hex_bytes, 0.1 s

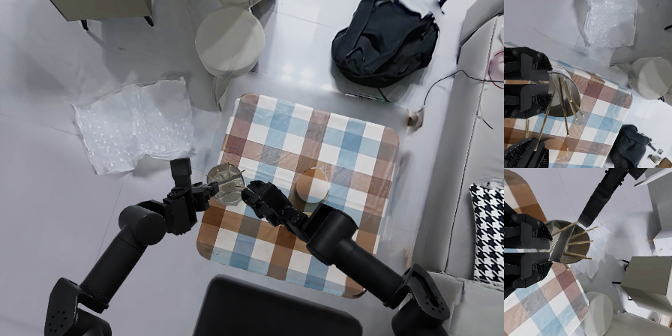R 1 1304 144, -55 69 47, 68 5 73, 5. L -122 1306 155, 21 90 39, 97 -25 4, 5. Camera 1520, 1 99 16, 100 -1 0

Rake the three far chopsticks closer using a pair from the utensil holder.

80580C7FE7F28007FFC677FE7FA801800800800C62
